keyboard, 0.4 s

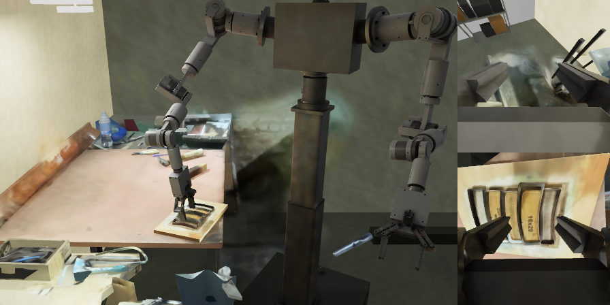R -166 798 1460, 14 98 13, -35 17 -92, 72. L 444 633 890, -38 67 -63, -87 -2 50, 74. Base. Head -17 60. Camera 852, 0 34 94, 100 0 0

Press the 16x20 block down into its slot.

R> a13 r2 s21 k9 q1 j8 z2
